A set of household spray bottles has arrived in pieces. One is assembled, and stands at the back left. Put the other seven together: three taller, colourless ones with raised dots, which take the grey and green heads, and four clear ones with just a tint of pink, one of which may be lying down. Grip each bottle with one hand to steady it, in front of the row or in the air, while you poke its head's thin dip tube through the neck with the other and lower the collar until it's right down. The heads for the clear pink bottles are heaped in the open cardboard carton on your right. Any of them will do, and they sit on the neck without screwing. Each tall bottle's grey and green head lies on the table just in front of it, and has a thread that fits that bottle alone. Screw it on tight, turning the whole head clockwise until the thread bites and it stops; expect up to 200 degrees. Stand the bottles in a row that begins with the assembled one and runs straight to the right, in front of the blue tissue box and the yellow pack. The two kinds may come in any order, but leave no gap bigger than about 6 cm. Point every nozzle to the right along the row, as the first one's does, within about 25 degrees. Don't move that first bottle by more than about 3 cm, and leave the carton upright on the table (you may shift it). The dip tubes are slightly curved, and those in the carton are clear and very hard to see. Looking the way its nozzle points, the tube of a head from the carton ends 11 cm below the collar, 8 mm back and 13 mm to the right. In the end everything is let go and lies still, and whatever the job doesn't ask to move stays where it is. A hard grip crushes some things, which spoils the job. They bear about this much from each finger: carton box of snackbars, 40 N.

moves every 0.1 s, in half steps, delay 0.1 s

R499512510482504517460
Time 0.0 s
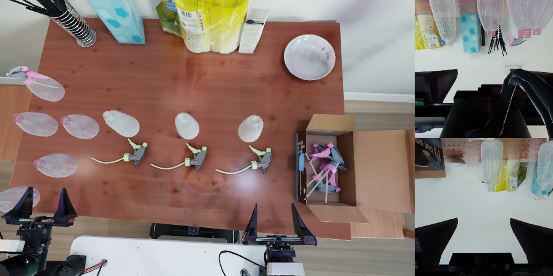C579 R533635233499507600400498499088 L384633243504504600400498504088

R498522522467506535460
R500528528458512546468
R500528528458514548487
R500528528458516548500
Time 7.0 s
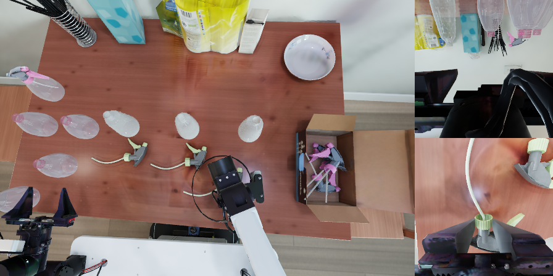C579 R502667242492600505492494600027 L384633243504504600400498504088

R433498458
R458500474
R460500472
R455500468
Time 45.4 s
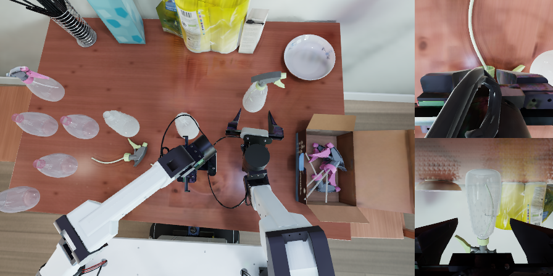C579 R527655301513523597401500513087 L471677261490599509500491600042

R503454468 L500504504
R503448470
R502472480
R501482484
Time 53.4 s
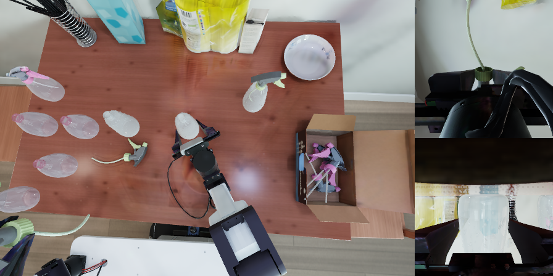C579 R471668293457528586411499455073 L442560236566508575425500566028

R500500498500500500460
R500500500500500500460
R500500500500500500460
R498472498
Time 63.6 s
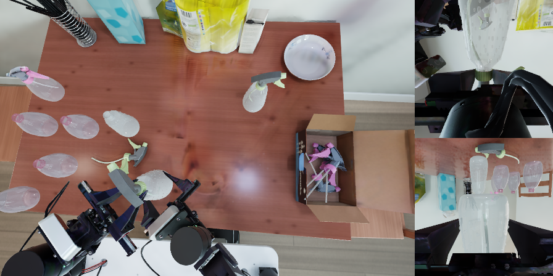C579 R457630246430528566431499428072 L461601246576506565435502576028

R500504496500454498490 L500508496500546502490
R498504496500452498490 L505508490500548502490
R497506492498450498490 L505508486500550502490
R497506486498450498490 L505510484500552502490
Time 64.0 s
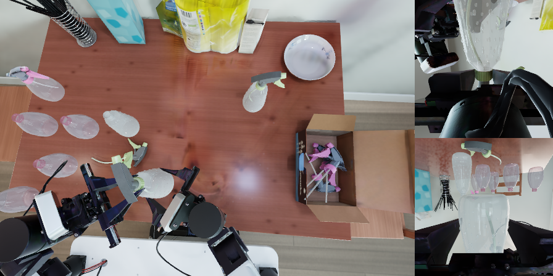C579 R457629247415527545453499412072 L460602247589506544456502590028

R496506482498448498490 L506510480500556502490
R496506480496444498490 L504510478498556504490
R494506475496458500490 L504510476498540502490
R495506469496472502490 L504510474498526502490
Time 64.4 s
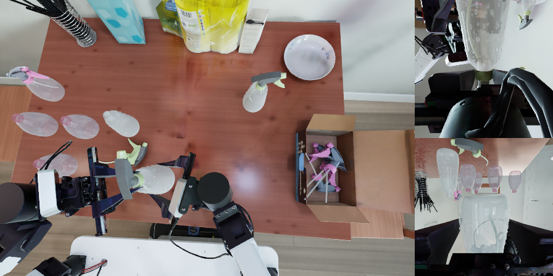C579 R457629248407528525474500403072 L460602248598507520480501598028

R494504471494482501490 L504508476498516502490
R494504473494484501490 L506508478496514502490
R494504473494484501490 L504508478496512500490
R494504473494484501490 L504508480496512500490
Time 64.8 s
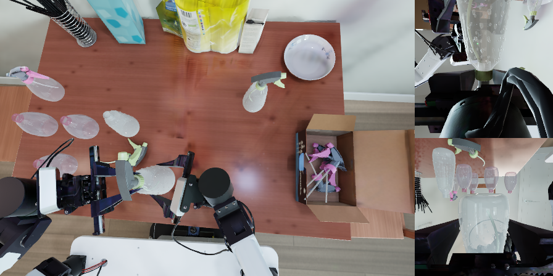C579 R457630248407528521478500402072 L460602247598507516483501599028

R494502477496486502490 L506506480498512500490
R496500482496488502490 L506504482498510500490
R495500484498492502490 L505504486498510500490
R495498486498494502490 L505504486498508500490
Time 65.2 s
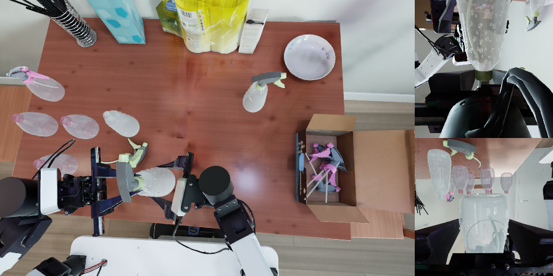C579 R457630246406529518481499402072 L460602246599508515485502599028

R495498490498494502490 L505504488500508500490
R495498490 L503504490500506500490
R497498492 L503504492
R496500496 L505504492
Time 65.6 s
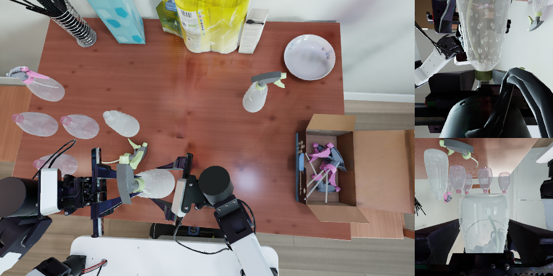C579 R457630245405529516483498401072 L460602246599507513487502599028

R498500496 L505504494
R498498496 L505504494
L503504494
L503504494
L504504496
L504504496
L504504496
L504504496
L504504496
L504504496
L504504496
R500500498502482500490 L504504496500514500490
R500500498502464500490 L502504496500526500490
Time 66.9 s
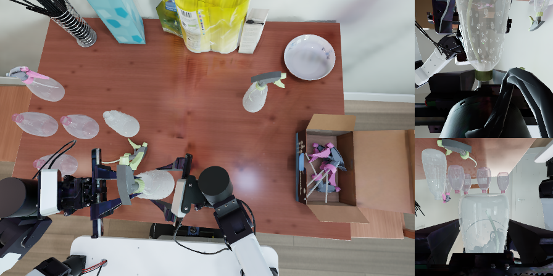C579 R457630245405528514485497401072 L460602245599507512488502599028

R501502494500454500490 L503504494500532500490
R501504486498450500490 L503506488500536500490
R500502476498444504490 L504506480498540500490
R501498468497440506490 L502502474498544500490
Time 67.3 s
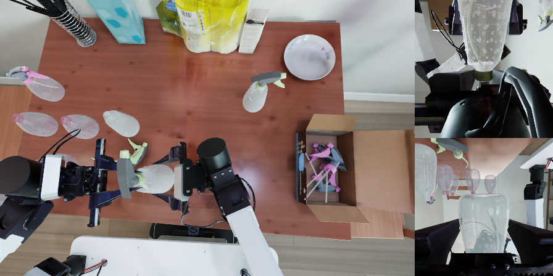C579 R457630248405531493507499400072 L460603248600508499501501600028

R503498464495458510490 L502500472498534498490
R503494462491476511490 L501496466498528496490
R500490474493488511490 L503490470501520494490
R500490480493492511490 L502488476501516494490
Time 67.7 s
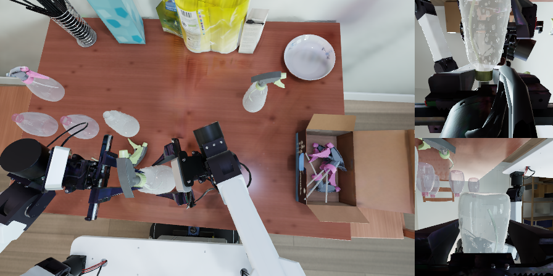C579 R458631247409533475526499403070 L460604247599510489511503599028

R500490480491492511490 L502490478501514494490
R498492480491492511490 L502490480500514496490
R497492484491494509490 L504492482500512496490
R499494490495498506490 L503494486502508496490
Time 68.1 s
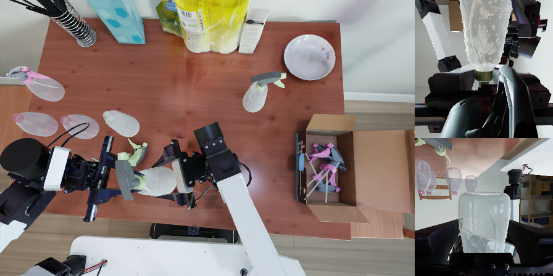C579 R458630245409530473528499404070 L460604246599509485515503599029

R501498494 L503496490
L503496494
L502498496
hold
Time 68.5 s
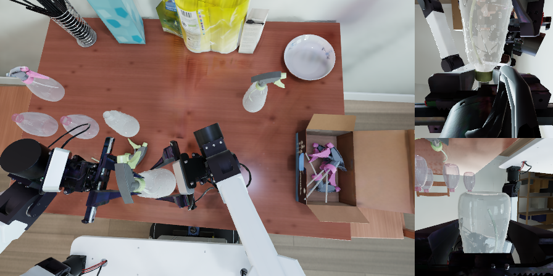C579 R457630244408527471530499404070 L460603245598508483517502599028

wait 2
L500500498502500500514
L500500498502500500514
L502500500500500500512
R504508504 L503504512500492502500
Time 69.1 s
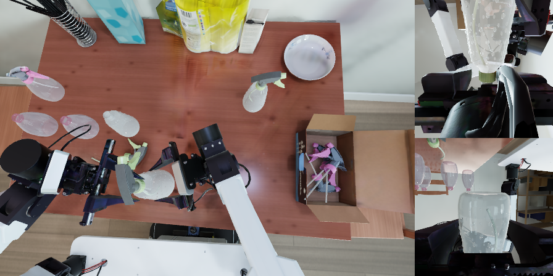C579 R457629244408526470530499405070 L460603243598507479521502598041

R504508504 L503504514500492502500
R504508504 L501502512500492502500
R502508502 L499502510500494502500
R502508502 L464492517502484504500
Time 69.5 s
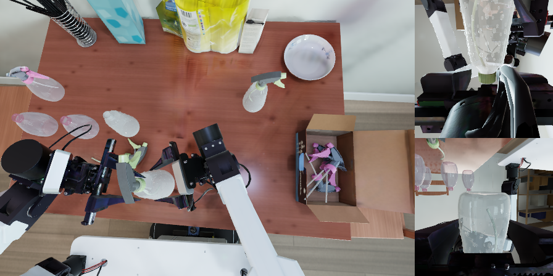C579 R457629244408526470530498405070 L461603243598507481519502598042

R502506502 L428482522503474508500
R521520532502524498490 L417498527506464519500
R543544560501550494490 L427518532512462527500
R553552587501566494490 L439556537512462541500
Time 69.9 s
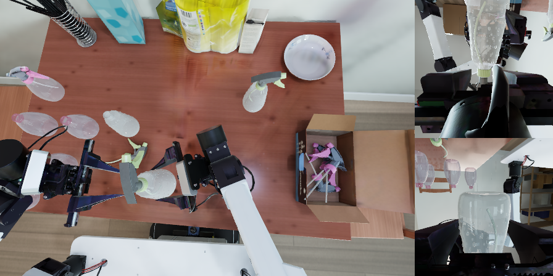C579 R460629245405524477523499403070 L450605246599516495503509600042

R552546597503572494490 L444580539514462549500
R552546597500574496490 L450586540515468558500
R555542599500576496490 L450580542515474560500
R557540599502576498490 L452576542514484564500
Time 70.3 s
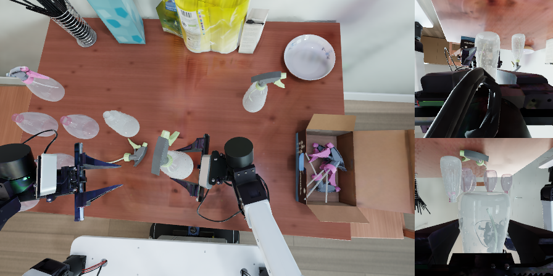C579 R469637259404524516483499401070 L440622251587548514480507598042

R561540600502576498490 L452574542514490566500
R564542598502578498490 L454572540514496568500
R568540596502578500490 L454568540512500565500
R570538595504578500490 L456564542510508565500
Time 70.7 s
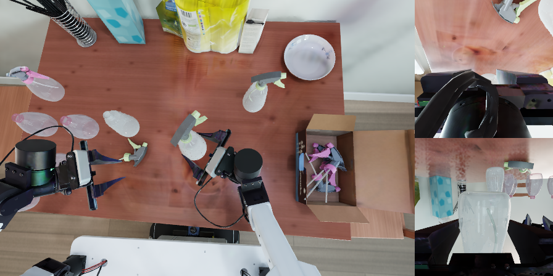C579 R479644274419524553445499417070 L432639255558579517476497597042

R572538593504578500490 L456562542510512565500
R572538591504578500490 L458558540508516563500
R575536587502580500490 L458556540507518561500
R579534585504580500490 L460554543505520561500
